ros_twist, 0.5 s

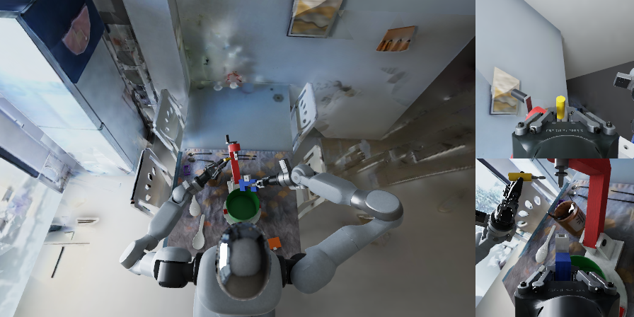R 434 -56 254, 11 74 -67, 55 -60 -58, 22. L 527 74 345, 53 -75 40, -80 -60 -8, 14. Camera -87 26 1425, 50 -1 -87, 3 -100 2

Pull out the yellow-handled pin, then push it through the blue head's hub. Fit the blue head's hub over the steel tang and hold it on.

right_twist: {linear: {x: 0.072, y: 0.067, z: 0.010}, angular: {x: -0.01, y: 0.10, z: 0.02}}
right_gripper: {position: 0.000}
left_twist: {linear: {x: 0.000, y: 0.000, z: 0.000}, angular: {x: 0.00, y: 0.00, z: 0.00}}
left_gripper: {position: 0.000}
